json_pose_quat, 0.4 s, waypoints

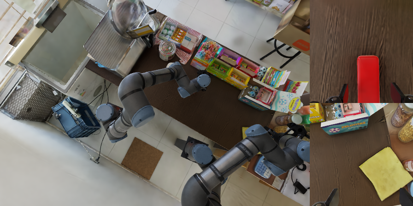R 251 -619 333, 25 -8 -96, -29 -96 0, 87. L 440 -161 49, 14 -1 -99, -4 -100 0, 65. Camera 12 -10 1330, 15 6 -99, 39 -92 0
{"right": {"position": [0.251, -0.619, 0.333], "rotation": [0.019, 0.980, -0.148, 0.131], "gripper": 0.087}, "left": {"position": [0.440, -0.161, 0.049], "rotation": [0.002, 0.997, -0.019, 0.070], "gripper": 0.065}}

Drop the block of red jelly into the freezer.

{"right": {"position": [0.251, -0.620, 0.333], "rotation": [0.019, 0.981, -0.141, 0.133], "gripper": 0.088}, "left": {"position": [0.444, -0.162, 0.021], "rotation": [0.002, 0.997, -0.016, 0.069], "gripper": 0.064}}
